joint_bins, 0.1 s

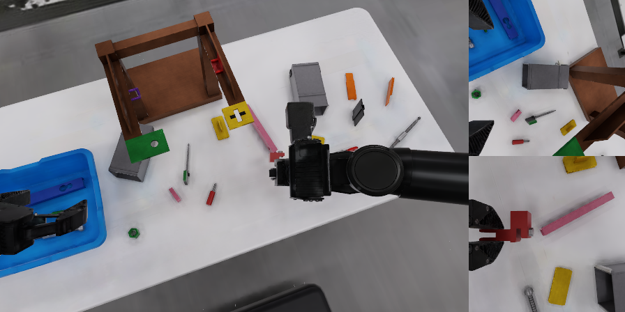R joints -49 -48 80 -107 -125 7 -70, 412 -166 70, 27 -5 -96, -30 -95 -3, 15. L joints -35 70 -31 -115 91 64 13, 456 262 232, 42 -33 -84, -49 -87 9, 104. Camera 227 17 817, 33 -11 -94, -32 -95 0

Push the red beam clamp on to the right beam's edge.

131 129 131 122 145 119 128 0 135 127 126 125 113 113 115 255
